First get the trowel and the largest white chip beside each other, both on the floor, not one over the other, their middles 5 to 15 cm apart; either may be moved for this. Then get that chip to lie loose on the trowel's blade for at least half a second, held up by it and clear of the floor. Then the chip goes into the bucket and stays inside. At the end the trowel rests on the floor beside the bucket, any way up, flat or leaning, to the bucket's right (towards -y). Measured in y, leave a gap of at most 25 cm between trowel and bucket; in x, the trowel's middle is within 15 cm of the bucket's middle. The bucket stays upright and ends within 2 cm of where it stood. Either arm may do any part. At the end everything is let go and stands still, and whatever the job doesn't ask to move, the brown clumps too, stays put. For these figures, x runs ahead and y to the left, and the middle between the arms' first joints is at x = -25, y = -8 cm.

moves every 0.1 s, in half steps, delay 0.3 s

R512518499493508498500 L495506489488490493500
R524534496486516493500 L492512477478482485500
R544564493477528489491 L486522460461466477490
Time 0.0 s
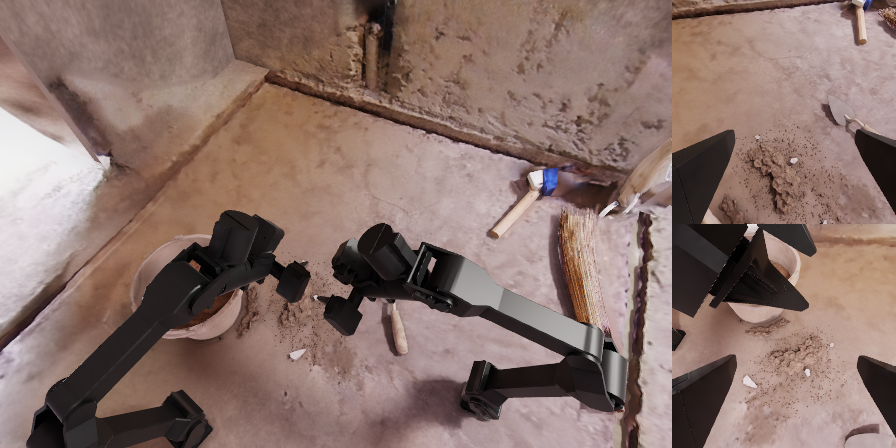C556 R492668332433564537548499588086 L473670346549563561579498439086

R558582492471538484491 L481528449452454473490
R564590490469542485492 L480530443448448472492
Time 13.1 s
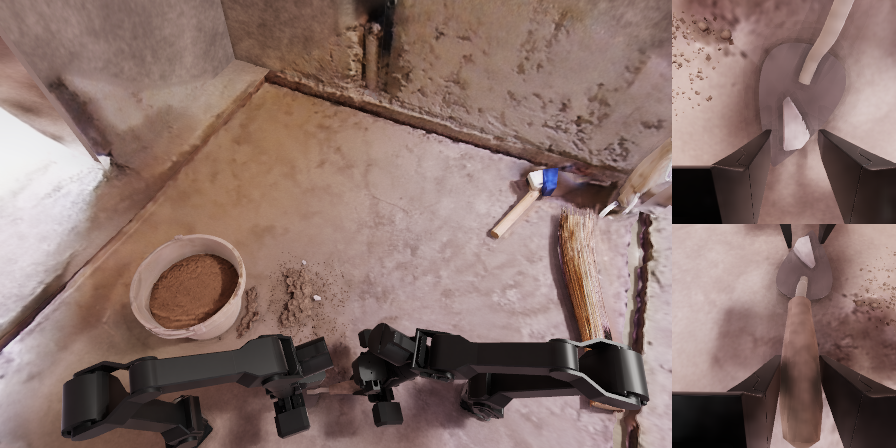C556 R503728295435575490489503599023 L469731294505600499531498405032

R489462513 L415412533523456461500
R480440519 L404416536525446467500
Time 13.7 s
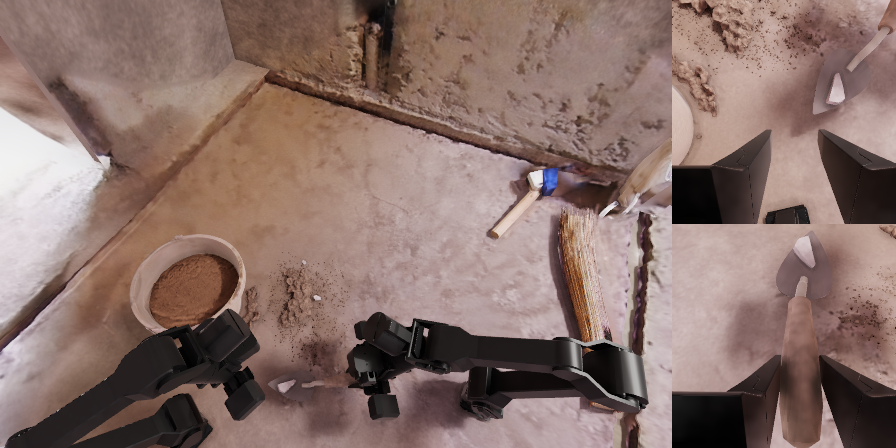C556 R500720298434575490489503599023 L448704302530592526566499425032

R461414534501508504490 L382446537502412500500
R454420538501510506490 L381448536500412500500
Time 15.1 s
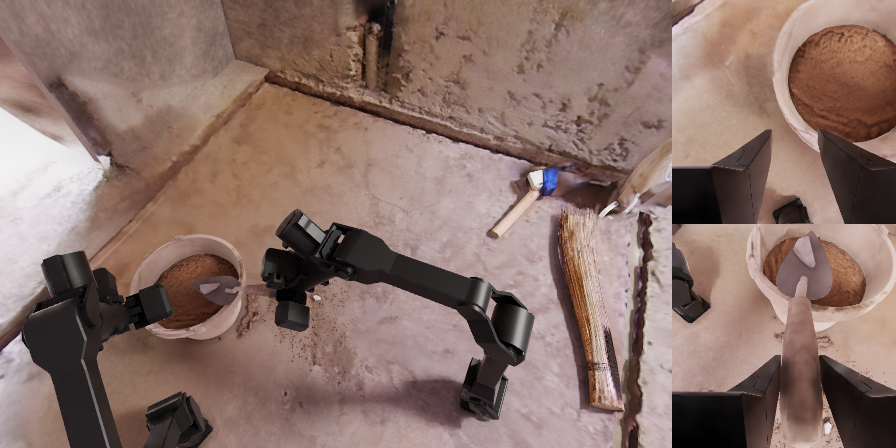C556 R462685332433574505505497600023 L398680317482589542592499540032

R469496541512494489490
R484498520505496495490
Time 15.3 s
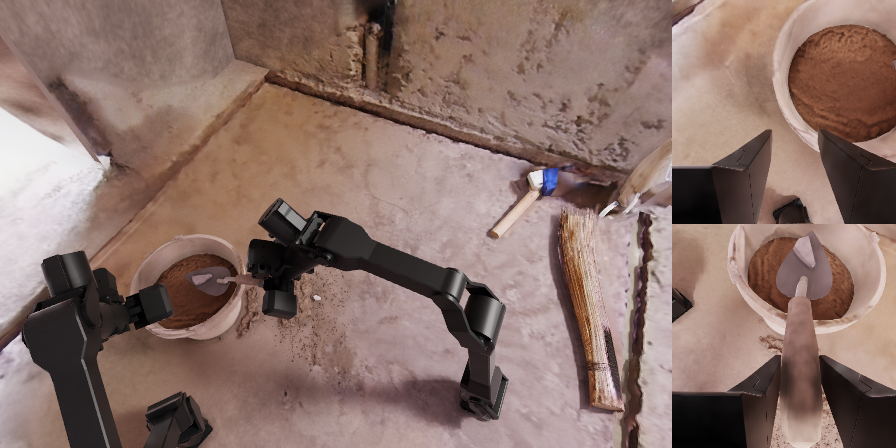C556 R456684340437578509502490599023 L398680317482589542592499540032

R496500507
hold
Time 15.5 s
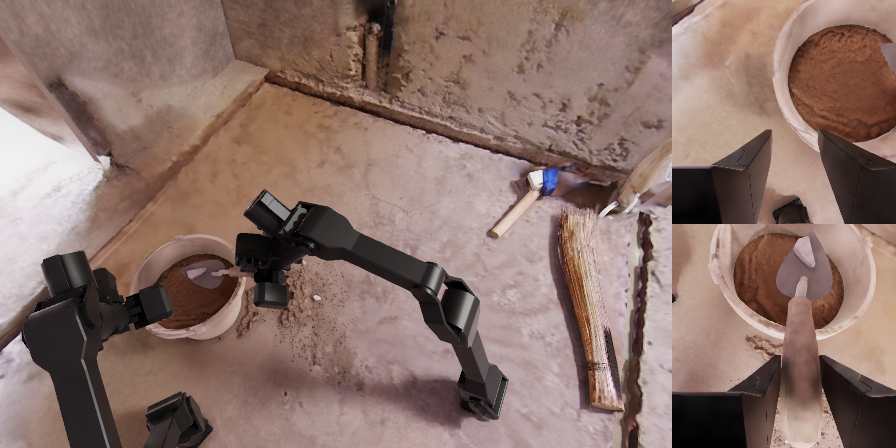C556 R452684344441580511498485599023 L398680317482589542592499540032

hold
hold
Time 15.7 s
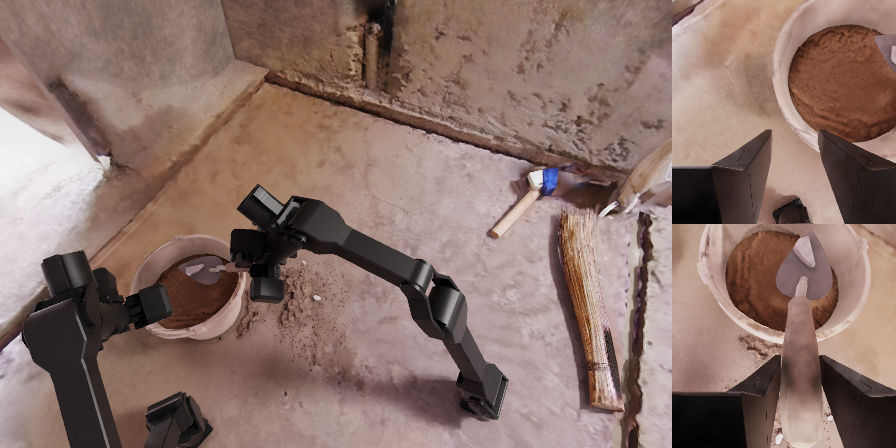C556 R451684346442581511497484599023 L398680317482589542592499540032

R495502497515498494490
R492502500530496488490
R488504503541488484490
R488508509547482482490
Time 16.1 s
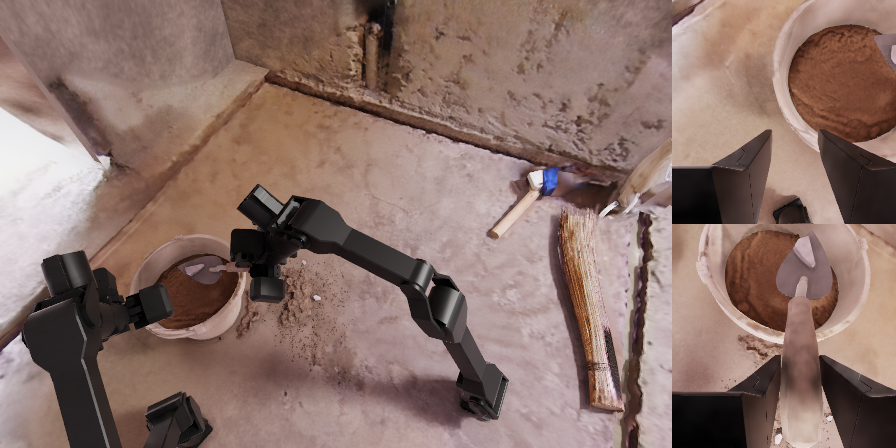C556 R450684346443581512497483598023 L398680317482589542592499540032

R489506515550476484490
R487506515551474483490
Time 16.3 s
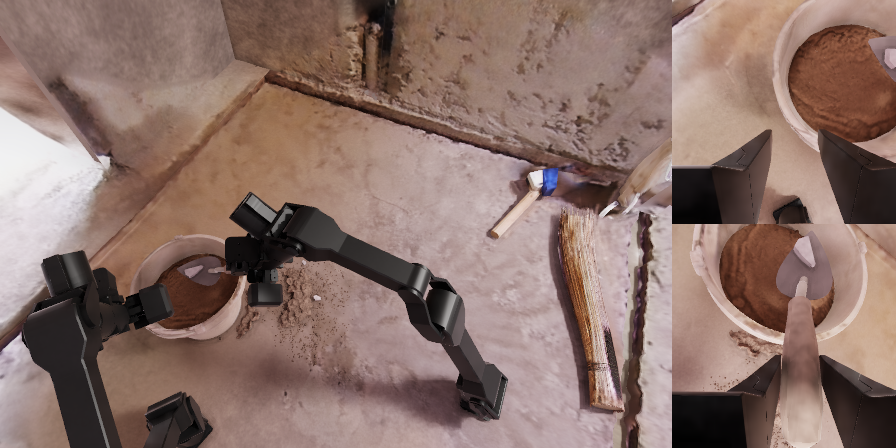C556 R449685346446582520493471596023 L398680317482589542592499540032

R488500517552472487490
R488498519551470489490
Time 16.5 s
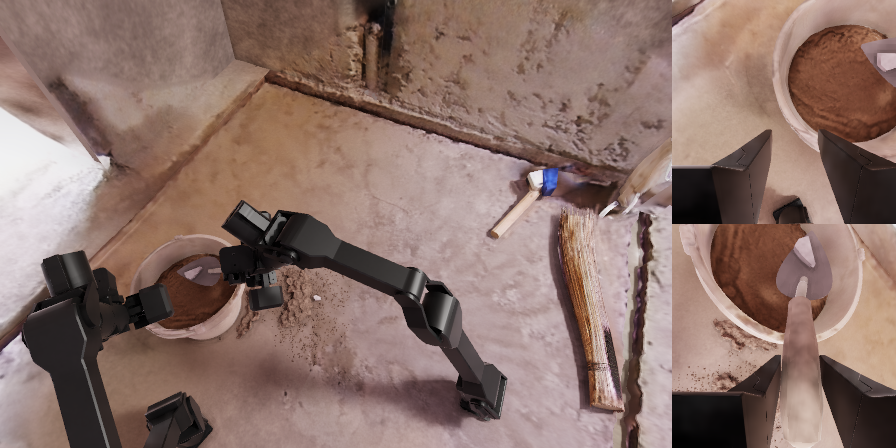C556 R448685347449581529483457589023 L398680317482589542592499540032

R488496517551468489490
R489494515553468491490
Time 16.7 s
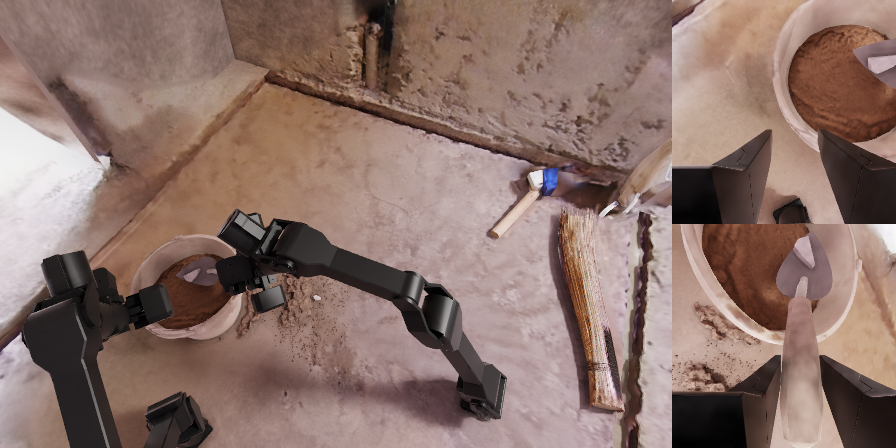C556 R447686348449577537472444578023 L398680317482589542592499540032

R492494516552470495490
R492496516551470500490
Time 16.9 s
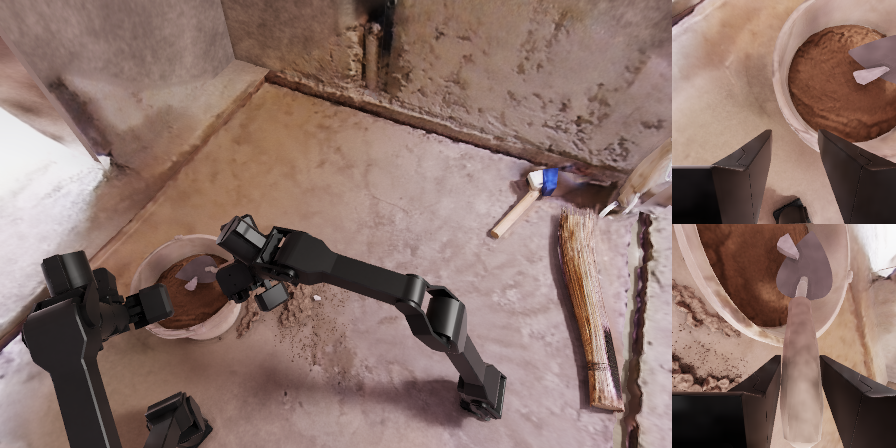C556 R445686350447572544461432563023 L398680317482589542592499540032

R492498516550468502490
R492500516548468505490
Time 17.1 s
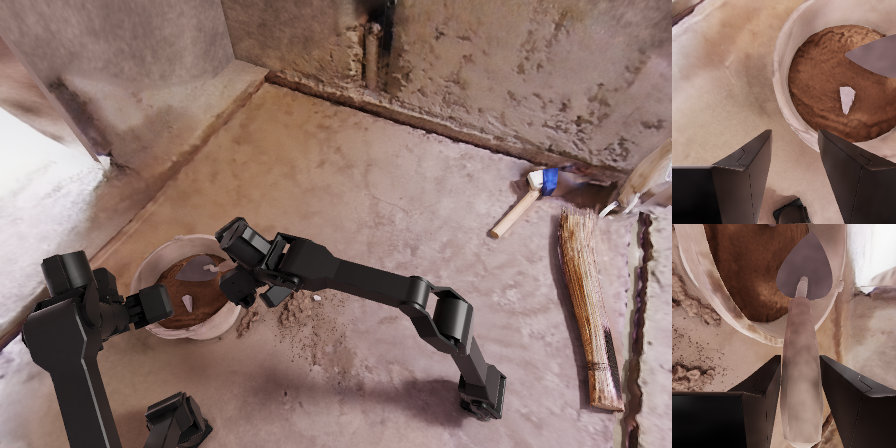C556 R445686352444567549454426549023 L398680317482589542592499540032

R496502516541472506490
R498504515535476508490
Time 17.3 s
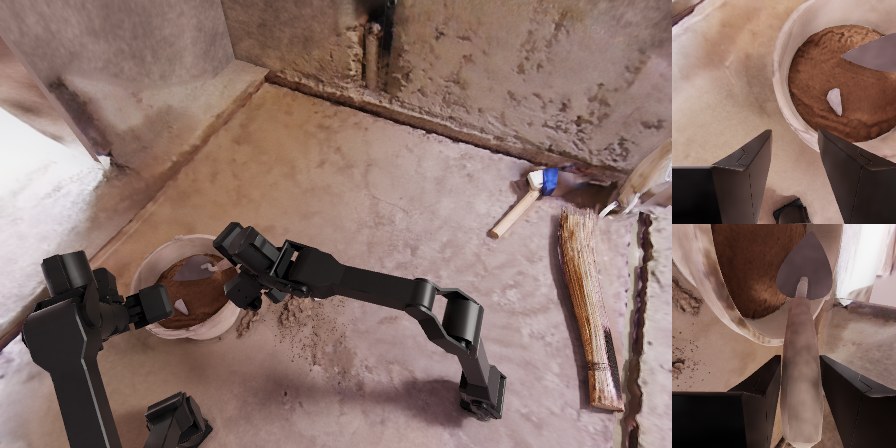C556 R443686353436555553449418525023 L398680317482589542592499540032

R500502508518486506490
R501500504507496502490
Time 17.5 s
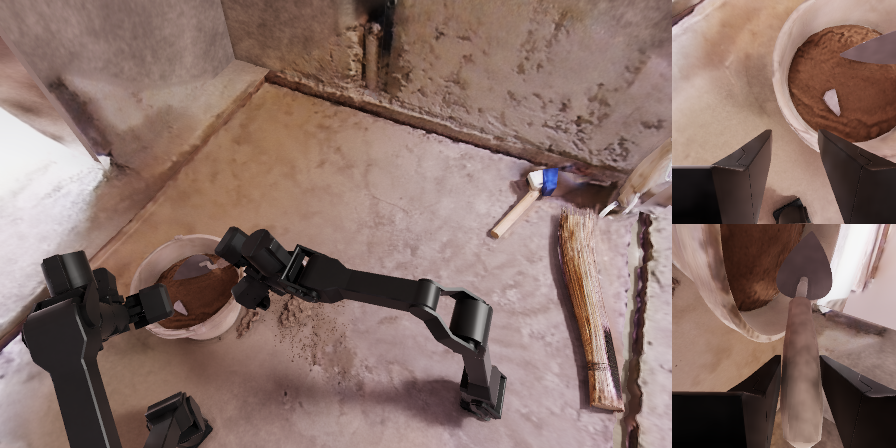C556 R442686355431548554449415510023 L398680317482589542592499540032

hold
hold
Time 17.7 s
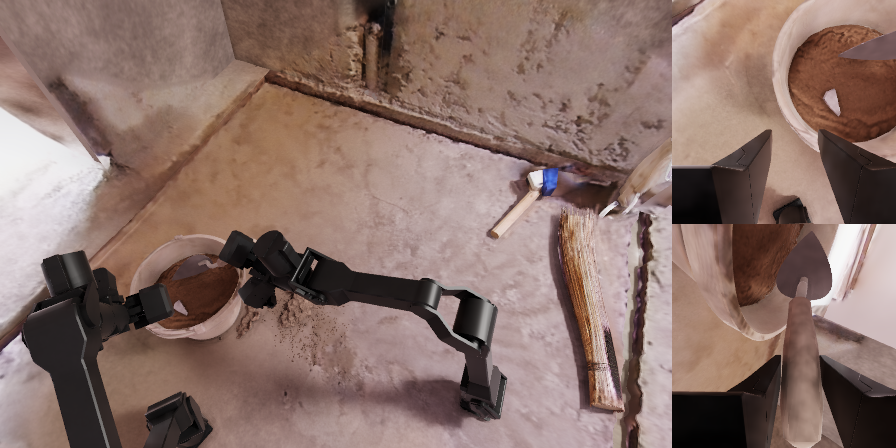C556 R442686357424538552451413493023 L398680317482589542592499540032

hold
hold
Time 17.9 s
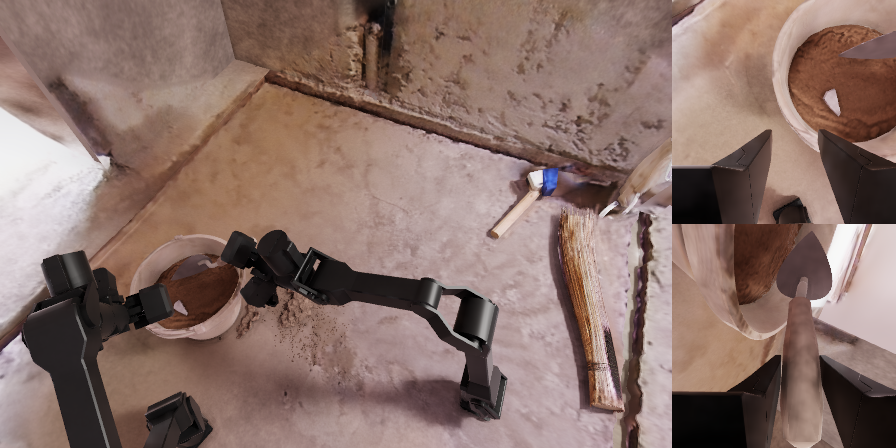C556 R442686357423537551452413491023 L398680317482589542592499540032

hold
hold
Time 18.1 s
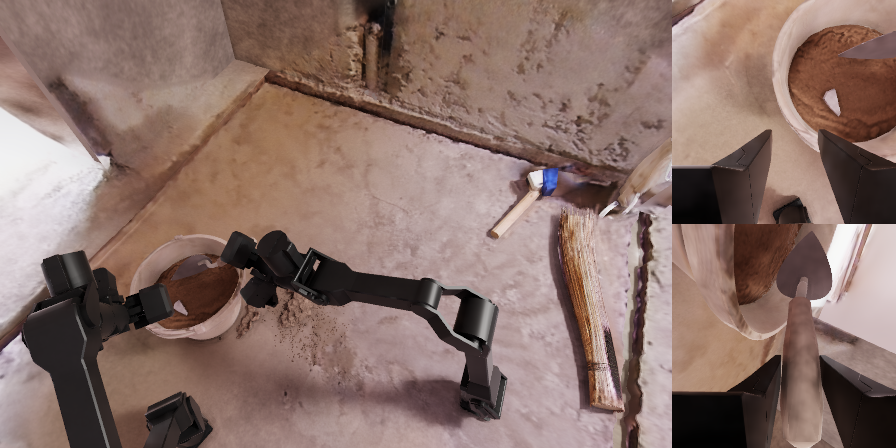C556 R442686357423537551452413491023 L398680317482589542592499540032

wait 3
R508494498483508506490
R514488497468518514490
R524480498455530526490
R533478498448536529490
R543486498442538533490
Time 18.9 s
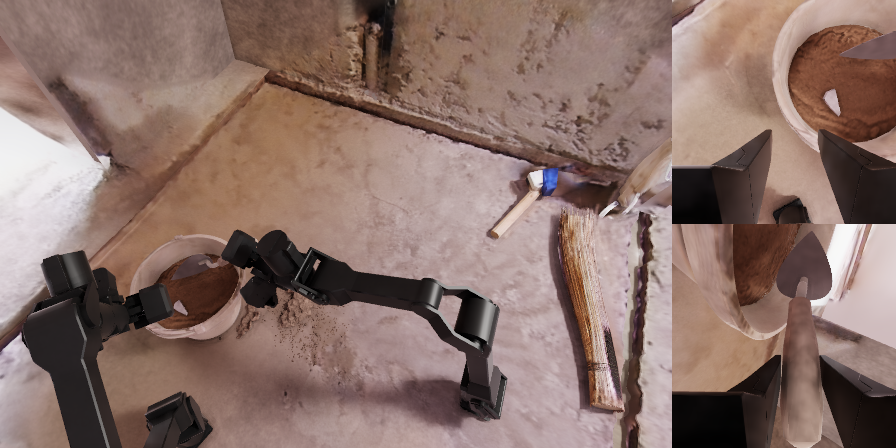C556 R443686356424539552454411499023 L398680317482589542592499540032

R549494496441540535490
R561504495441544535490
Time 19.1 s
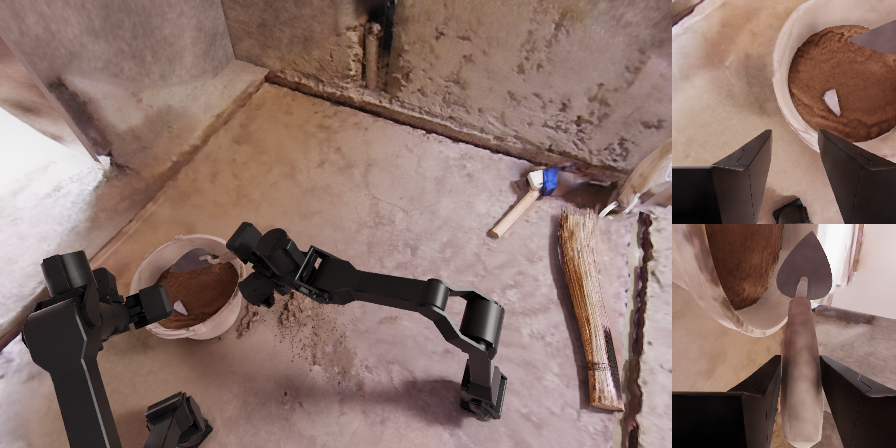C556 R446684356427541554463409519023 L398680317482589542592499540032

R566510494441546535490
R574520492443546537490
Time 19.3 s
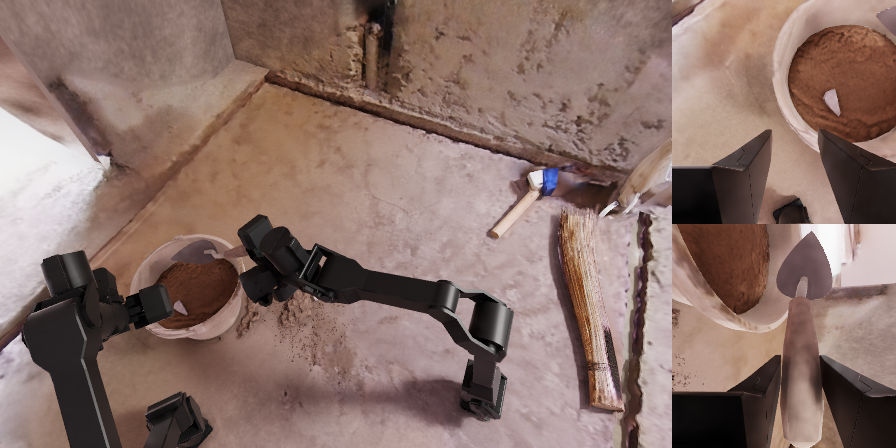C556 R450682356430544556478412541023 L398680317482589542592499540032

R578526491445546536490
R581534492449544535490
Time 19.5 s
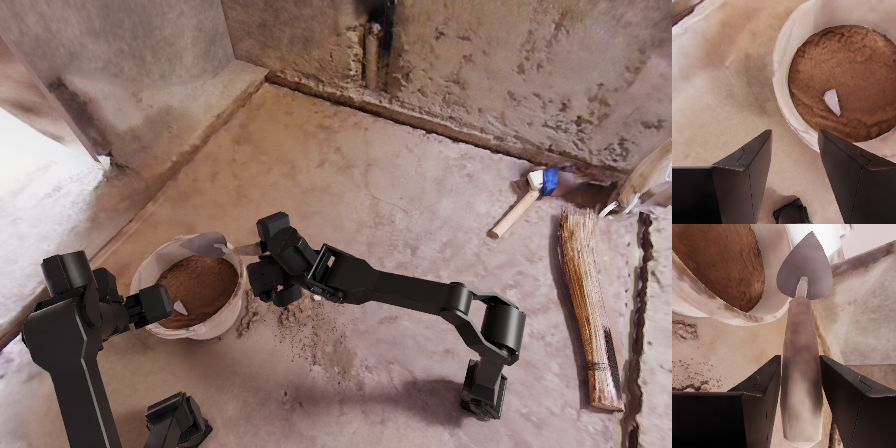C556 R456682355434547558496421561023 L398680317482589542592499540032

R581540492453544534490
R582554492458540531490
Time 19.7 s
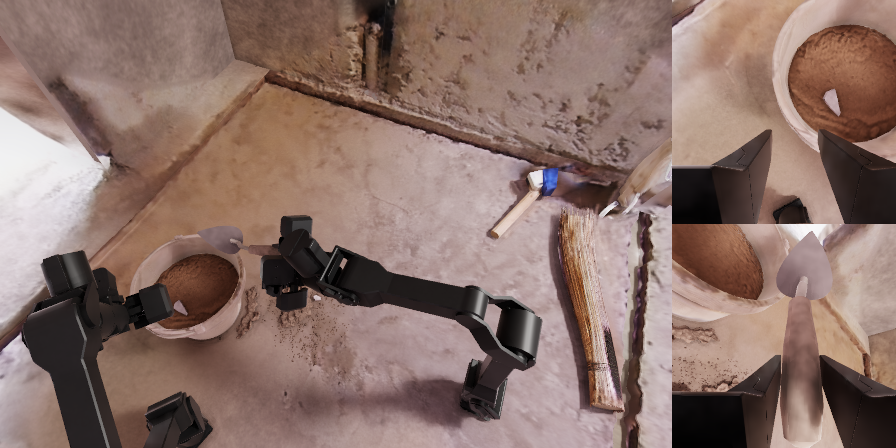C556 R464684354438551560517434574023 L398680317482589542592499540032

R584562492462538528490
R584578492467534525490
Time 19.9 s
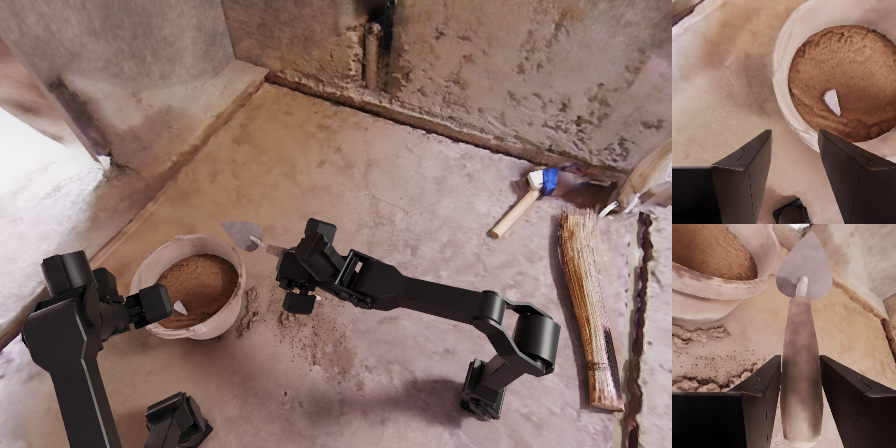C556 R470686354441553560532447578023 L398680317482589542592499540032

R585586493472532521490
R581596492478526518490
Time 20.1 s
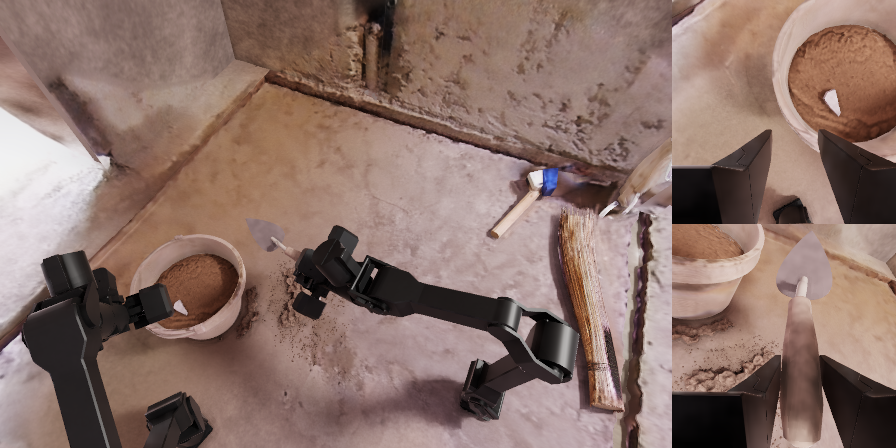C556 R481693353445557561553467578023 L398680317482589542592499540032

R576598492480522517490
R565596494484518512490
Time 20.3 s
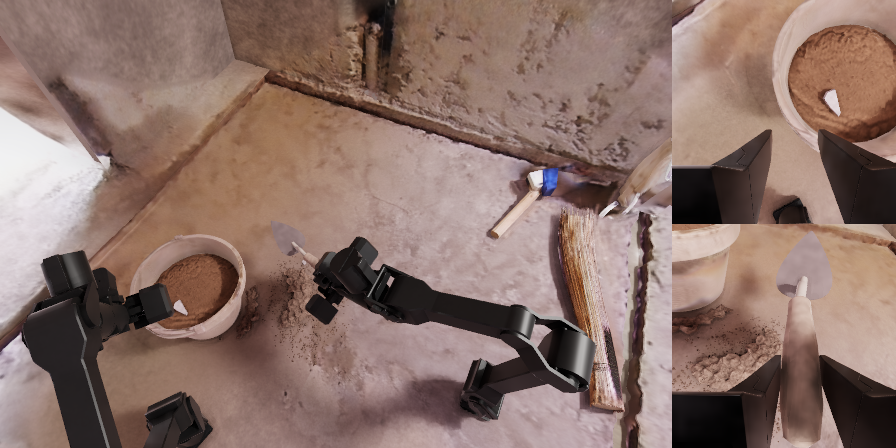C556 R490701352448559561564480574023 L398680317482589542592499540032

R554590495488514509490
R540580496493508506490
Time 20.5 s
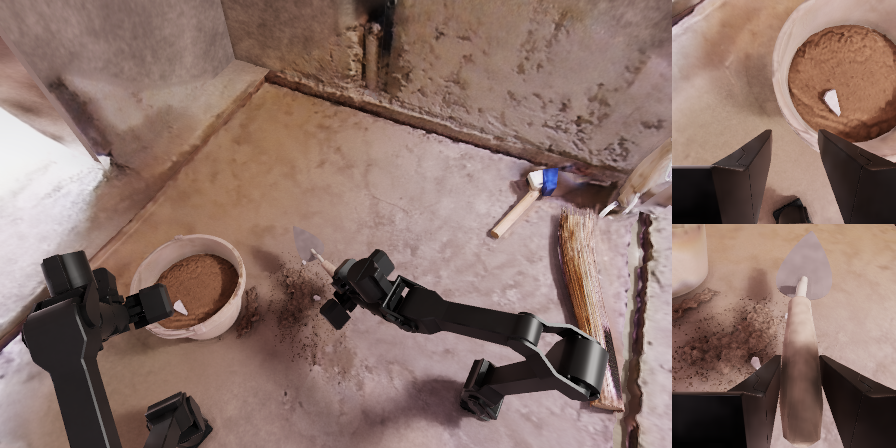C556 R498710351450561562572489569023 L398680317482589542592499540032

R531574499495506505490
R516552498
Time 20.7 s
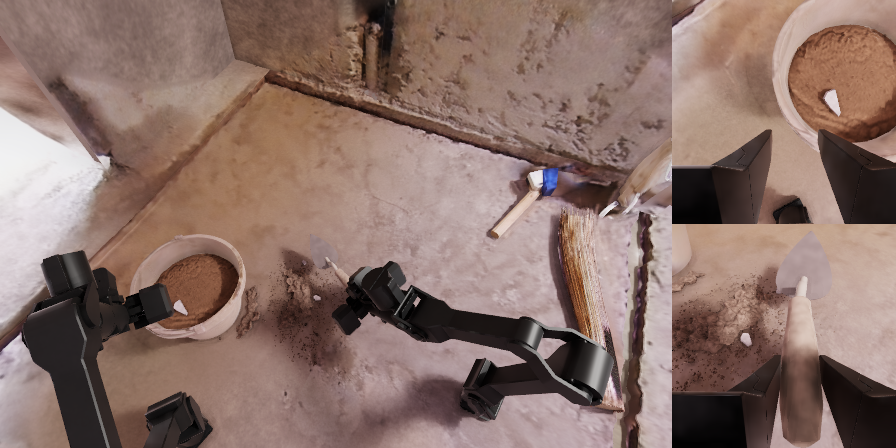C556 R505720351451562562576496564023 L398680317482589542592499540032

R506536499
R500518500
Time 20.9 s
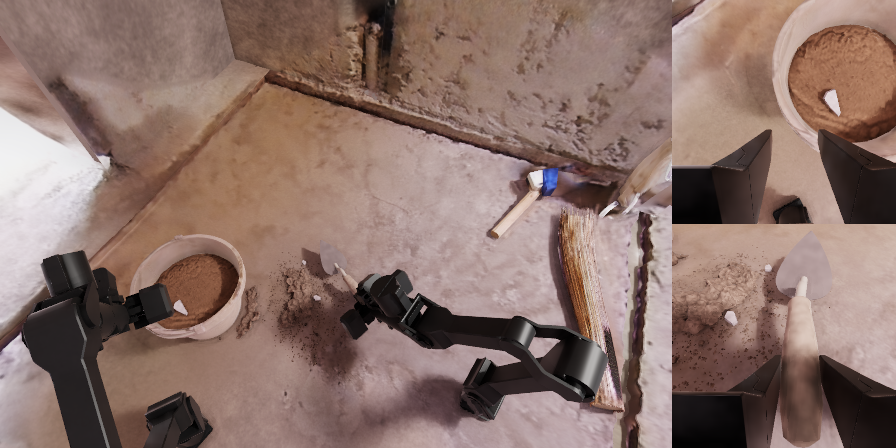C556 R508726350452563562578498563023 L398680317482589542592499540032

R500506500
hold
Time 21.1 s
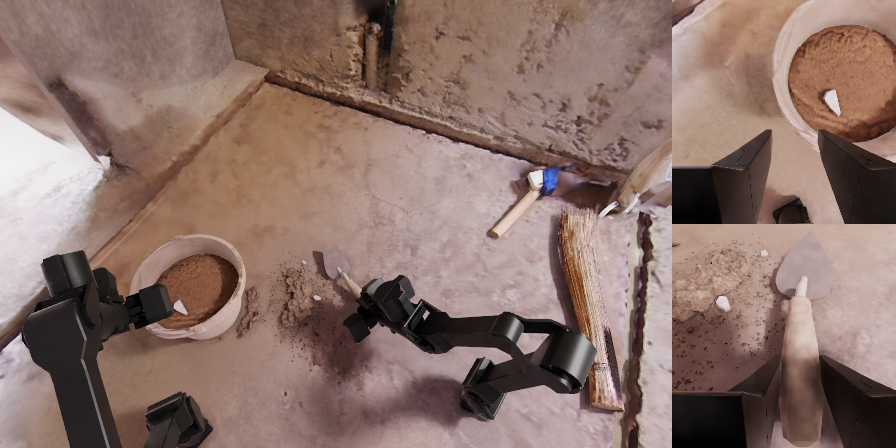C556 R510732350452562562579500562023 L398680317482589542592499540032

hold
hold
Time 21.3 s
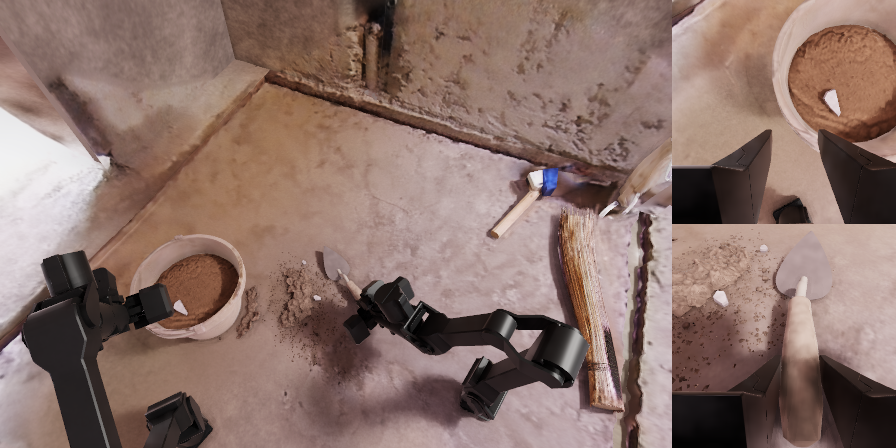C556 R510734350452562562579500562022 L398680317482589542592499540032

hold
R500500500500500500530
R500500502500500498530
R500500502500500500527
R500500500500500500505
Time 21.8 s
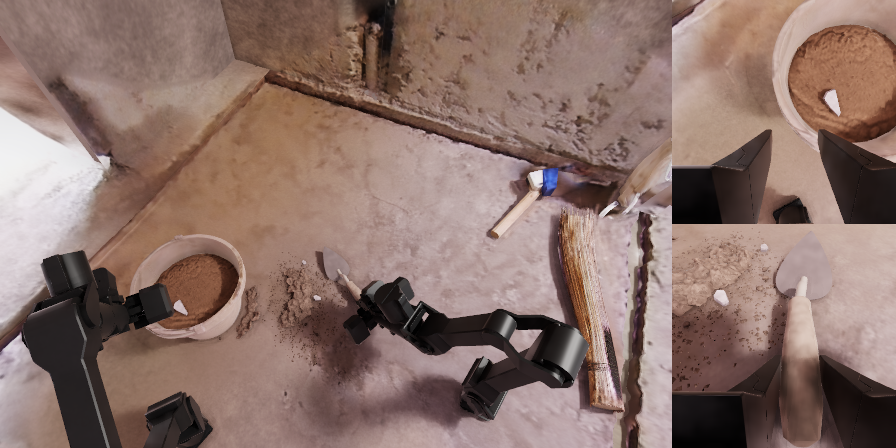C556 R510734350452562561578500562023 L398680317482589542592499540032

hold
hold
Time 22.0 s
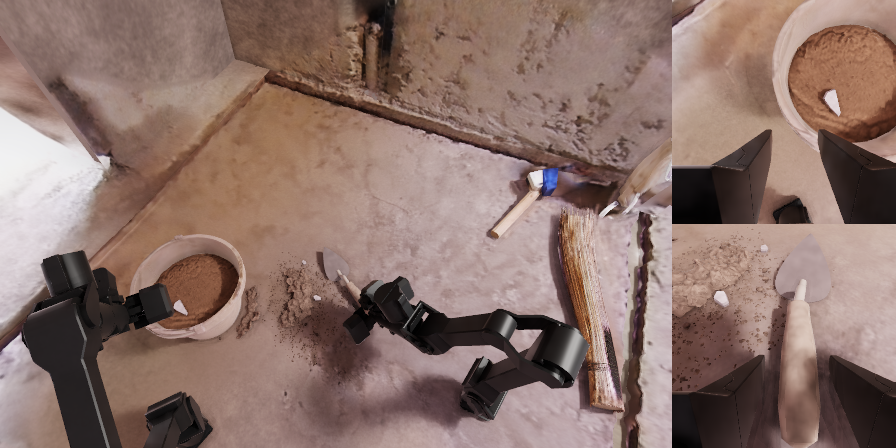C556 R510733350452562562579500562050 L398680317482589542592499540032

hold
hold
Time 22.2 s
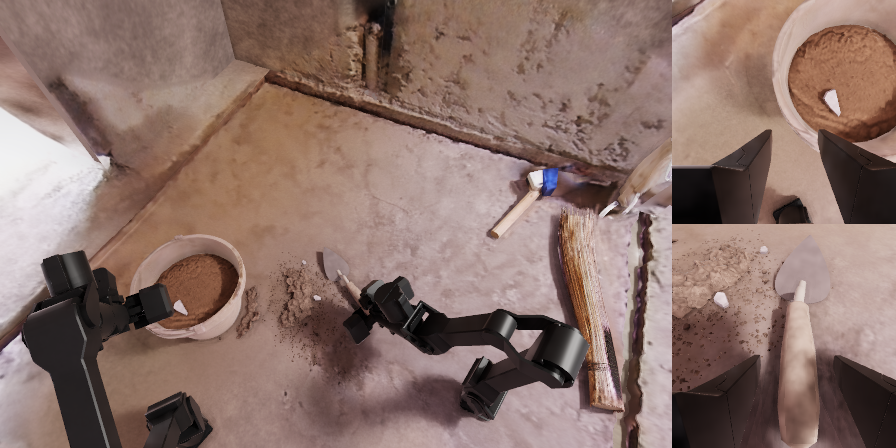C556 R510734350452562562579500562051 L398680317482589542592499540032

hold
R501478498
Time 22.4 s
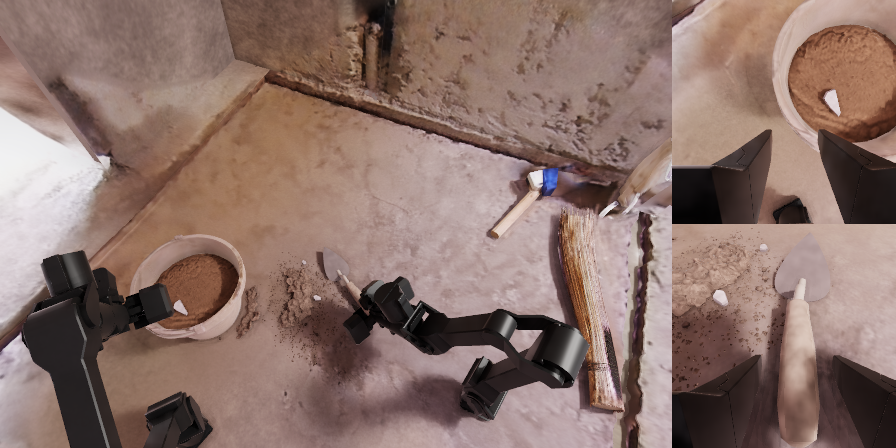C556 R510734350452562561579500562051 L398680317482589542592499540032

R503454495
R506436492
R506426492
R506430492
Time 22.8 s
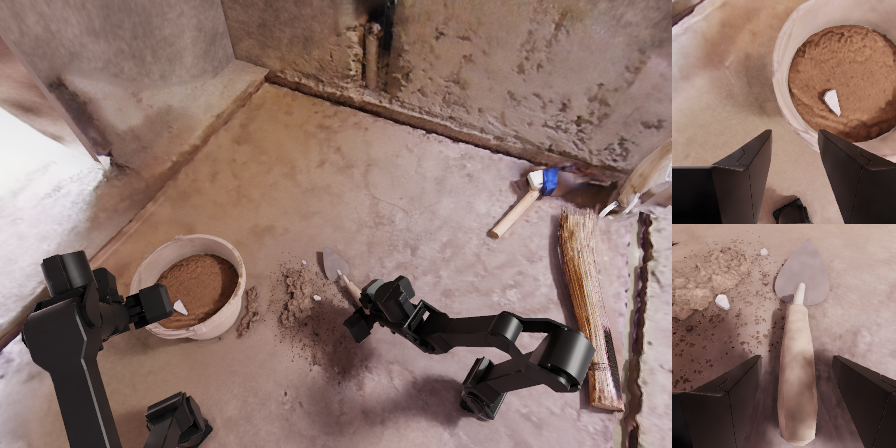C556 R510731350452562562579500562051 L398680317482589542592499540032

R507440494
R503468497
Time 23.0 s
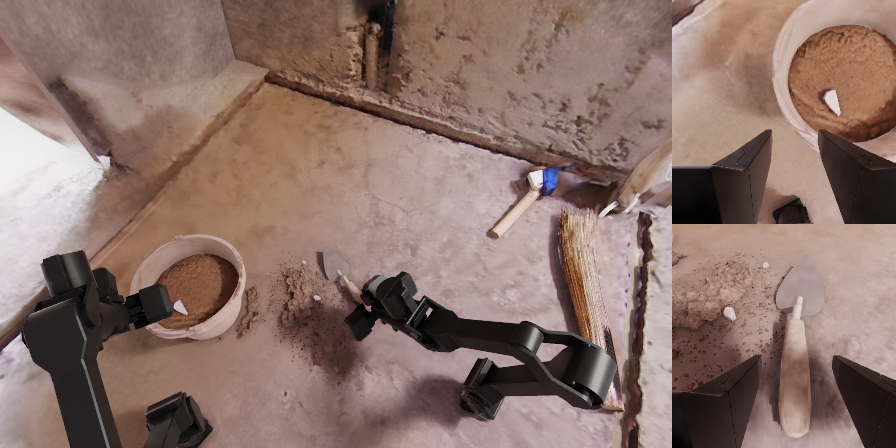C556 R511724349452562562579500562051 L398680317482589542592499540032

R502488500
hold
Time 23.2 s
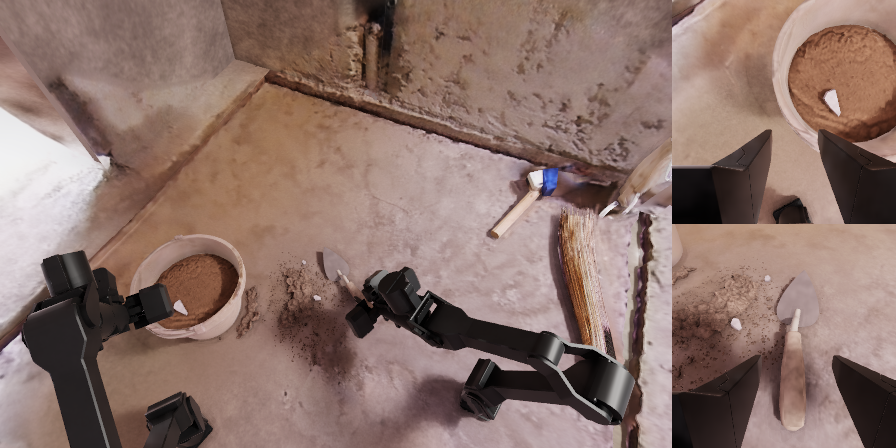C556 R511717348452562562579500562051 L398680317482589542592499540032

hold
hold
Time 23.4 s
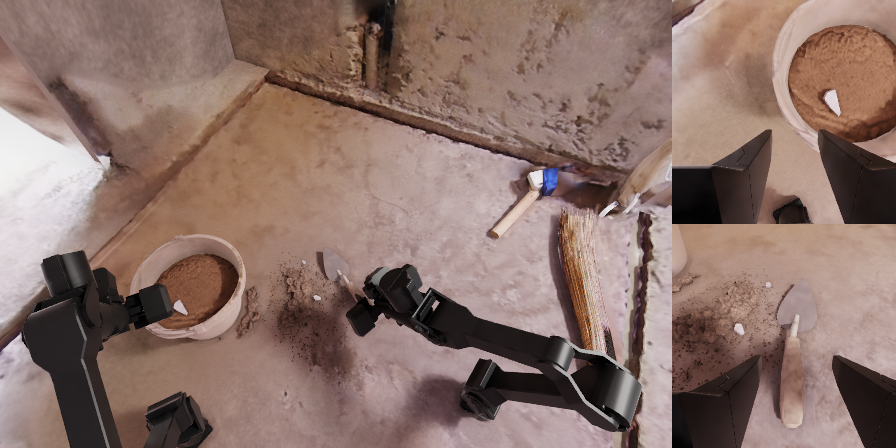C556 R511715348452562562579500562051 L398680317482589542592499540032

hold
hold
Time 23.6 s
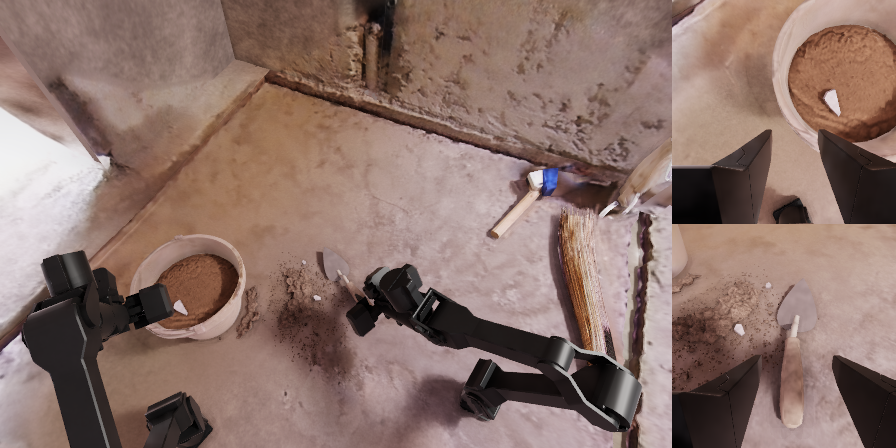C556 R511715348452562562579500562051 L398680317482589542592499540032

hold
hold
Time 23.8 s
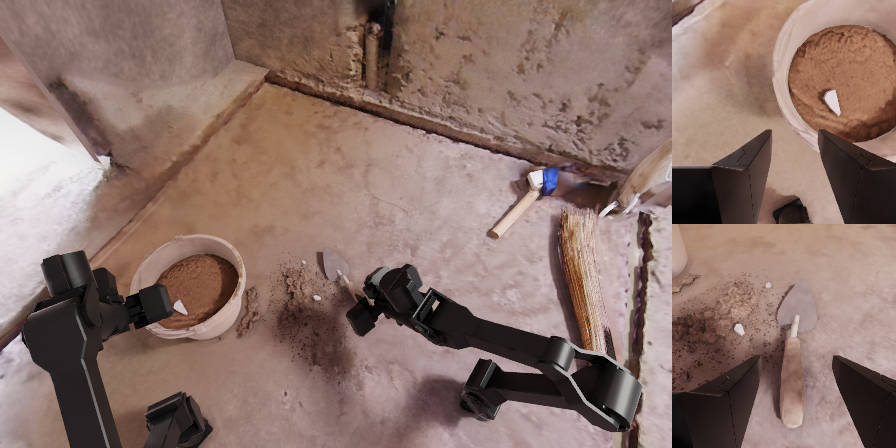C556 R511715348452562562579500562051 L398680317482589542592499540032

hold
hold
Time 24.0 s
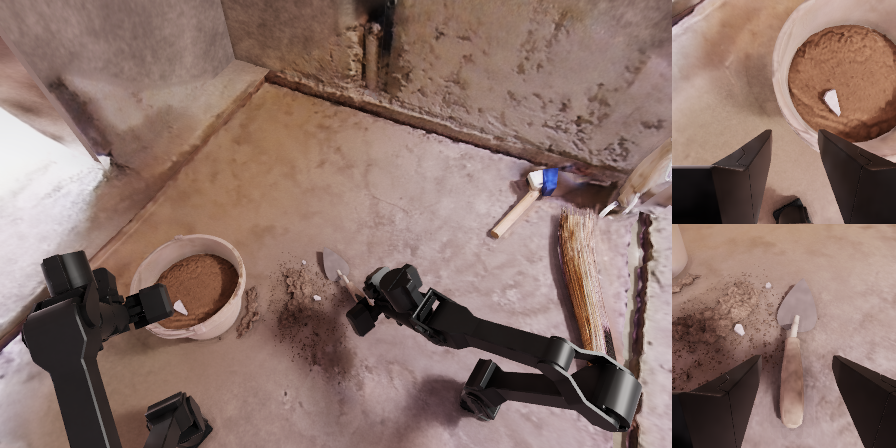C556 R511715348452562562579500562051 L398680317482589542592499540032

hold
hold
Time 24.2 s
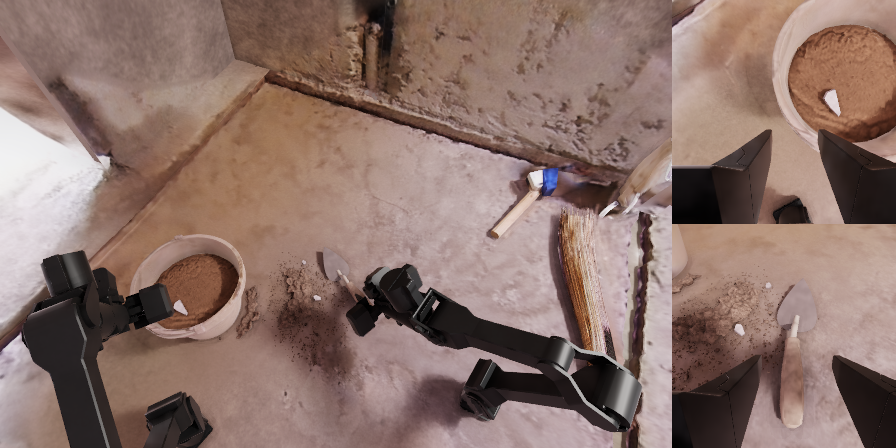C556 R511715348452562562579500562051 L398680317482589542592499540032

hold
hold
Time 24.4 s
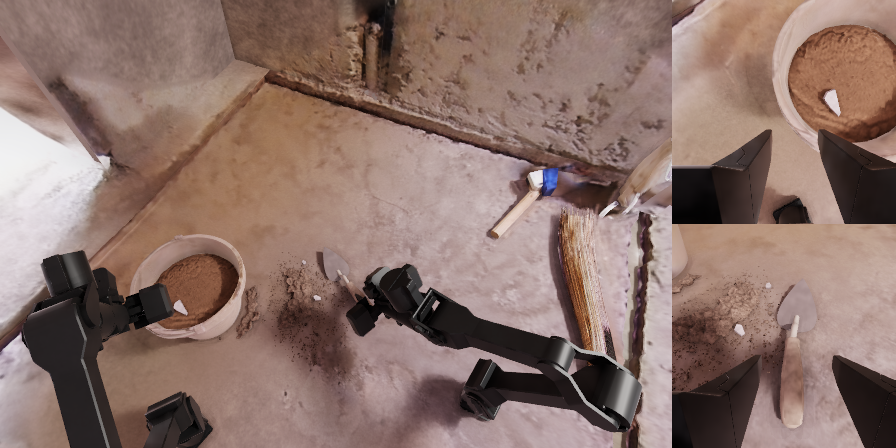C556 R511715348452562562579500562051 L398680317482589542592499540032

hold
hold
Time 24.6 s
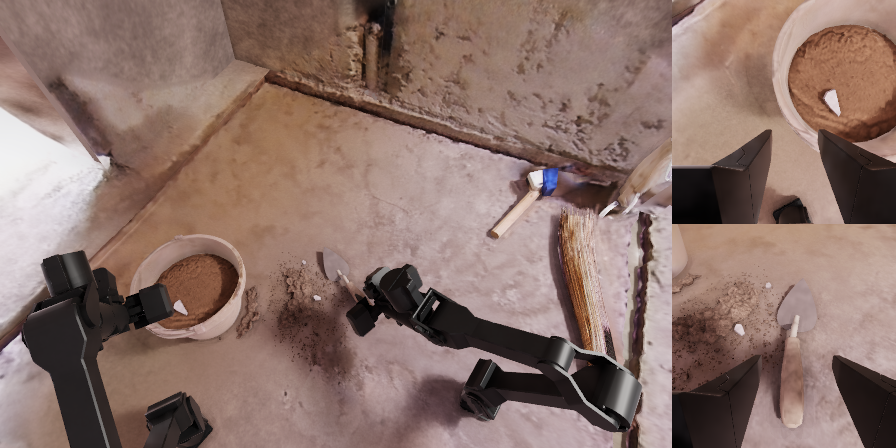C556 R511715348452562562579500562051 L398680317482589542592499540032

done
